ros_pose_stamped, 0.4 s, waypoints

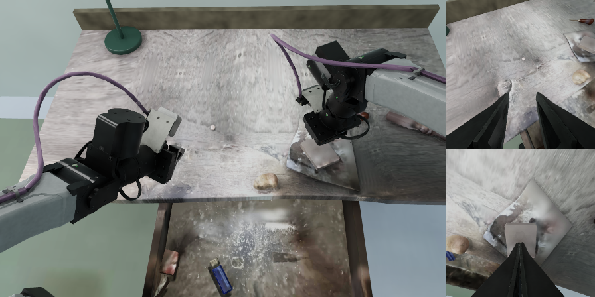R 408 -145 63, 12 6 -99, 45 -89 0, 0. L 340 182 117, 66 -32 -68, -44 -90 -1, 41. Camera 19 29 672, 50 7 -86, 5 -100 -5
right_pose: {position: {x: 0.4076, y: -0.1452, z: 0.0629}, orientation: {x: -0.970, y: -0.232, z: -0.068, w: 0.016}}
right_gripper: {position: 0.0000}
left_pose: {position: {x: 0.3395, y: 0.1821, z: 0.1165}, orientation: {x: 0.893, y: -0.209, z: 0.390, w: 0.087}}
left_gripper: {position: 0.0409}

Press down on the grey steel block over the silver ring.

right_pose: {position: {x: 0.4008, y: -0.1493, z: 0.0477}, orientation: {x: -0.971, y: -0.232, z: -0.055, w: 0.010}}
left_pose: {position: {x: 0.3396, y: 0.1820, z: 0.1167}, orientation: {x: 0.893, y: -0.208, z: 0.390, w: 0.088}}
left_gripper: {position: 0.0413}
